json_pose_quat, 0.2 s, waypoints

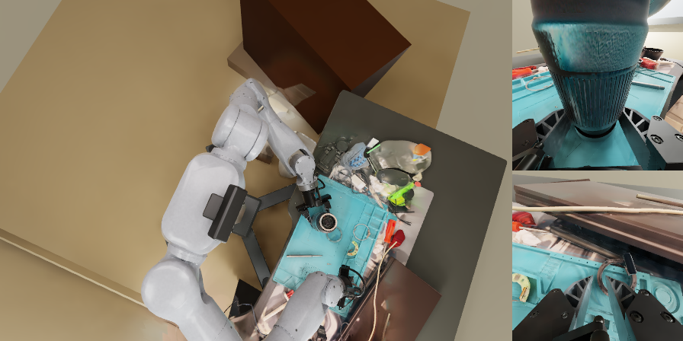R 557 -78 21, 65 11 -75, 18 -98 1, 18. L 361 95 23, 65 -66 -38, -71 -71 1, 59. Camera 120 14 1039, -7 17 -98, 92 39 0
{"right": {"position": [0.557, -0.078, 0.021], "rotation": [0.028, -0.931, -0.085, -0.353], "gripper": 0.018}, "left": {"position": [0.361, 0.095, 0.023], "rotation": [0.217, 0.767, -0.316, 0.515], "gripper": 0.059}}

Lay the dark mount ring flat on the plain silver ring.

{"right": {"position": [0.559, -0.078, 0.017], "rotation": [0.028, -0.931, -0.084, -0.354]}, "left": {"rotation": [0.216, 0.767, -0.316, 0.514], "gripper": 0.045}}
